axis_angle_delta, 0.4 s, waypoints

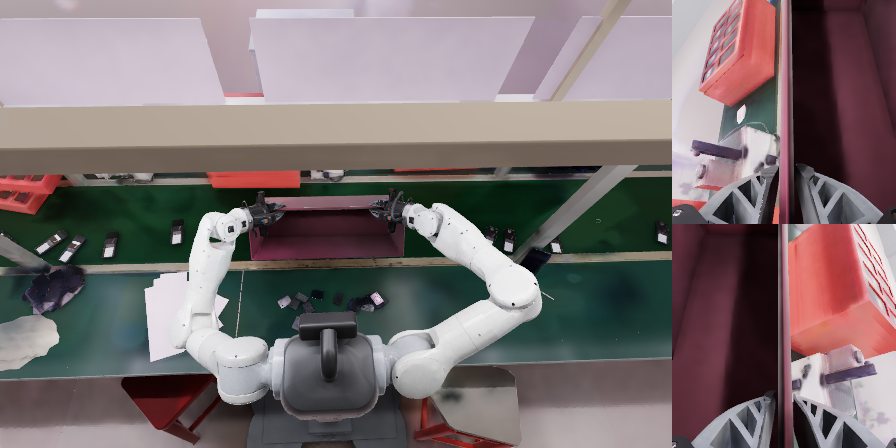R 535 -165 321, 55 65 -53, 69 0 72, 10. L 536 150 319, 55 -65 -53, -69 0 -73, 10. Camera -135 2 1347, 51 -3 -86, -3 -100 1

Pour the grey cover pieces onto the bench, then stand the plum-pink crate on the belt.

right position: 2.3 0.2 -0.9; rotation: 0.00 1.00 -0.03 6.9; gripper: 0.0
left position: 2.2 0.3 -0.8; rotation: 0.03 1.00 0.05 7.1; gripper: 0.0
